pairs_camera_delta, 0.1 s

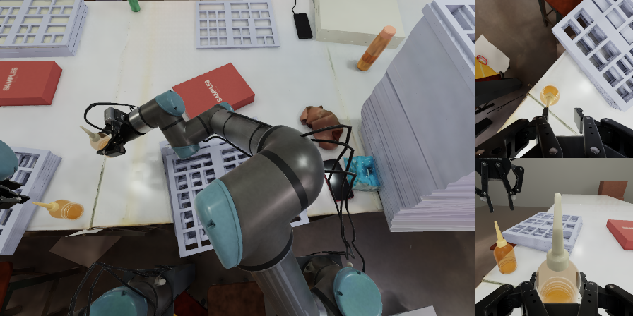R -450 -47 711, -87 35 33, -23 -90 36, 60. L -581 92 572, -3 38 92, -68 -69 26, 44. Camera 804, 4 -38 -93

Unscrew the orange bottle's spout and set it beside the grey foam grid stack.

R: position x=-100 y=+63 z=-8 rotation rx=+0.4 ry=-5.5 rz=-12.8 grip=-40 | L: position x=-38 y=-52 z=+0 rotation rx=-0.2 ry=+1.8 rz=+4.4 grip=-1
